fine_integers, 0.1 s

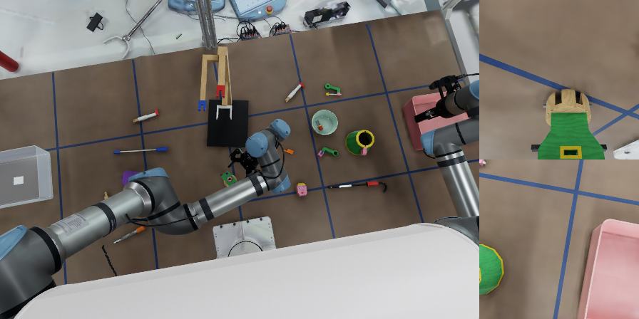R 389 -788 246, 5 -6 -100, 12 -99 6, 87. L 320 -15 102, -35 62 -70, -87 -49 1, 83. Camera 155 -8 1347, 18 -3 -98, -18 -98 -1
38882,-78796,24618,30756,1906,784,8705,32020,-1457,10230,-22329,13211,9376,8252

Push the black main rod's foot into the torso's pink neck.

38882,-78798,24618,30755,1907,784,8700,32553,-2480,11459,-22328,13179,9379,8230
